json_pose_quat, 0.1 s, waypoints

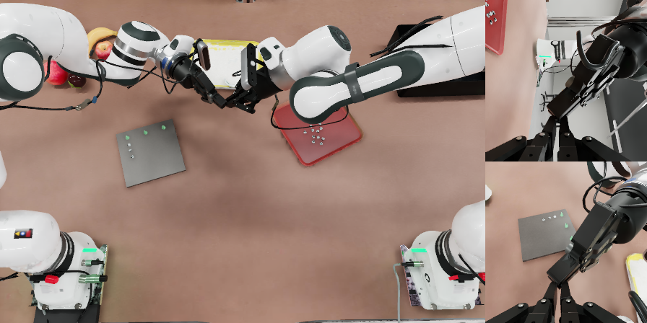R 399 61 205, -2 71 -71, 100 2 0, 9. L 400 87 203, -70 -72 0, 1 0 100, 8. Camera -93 15 1045, 35 1 -94, 0 -100 -1
{"right": {"position": [0.399, 0.061, 0.205], "rotation": [0.274, -0.647, -0.659, -0.267], "gripper": 0.009}, "left": {"position": [0.400, 0.087, 0.203], "rotation": [0.656, 0.654, -0.265, -0.268], "gripper": 0.008}}

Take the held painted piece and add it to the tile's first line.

{"right": {"rotation": [0.275, -0.649, -0.657, -0.267], "gripper": 0.022}, "left": {"position": [0.399, 0.089, 0.205], "rotation": [0.656, 0.655, -0.264, -0.266], "gripper": 0.000}}
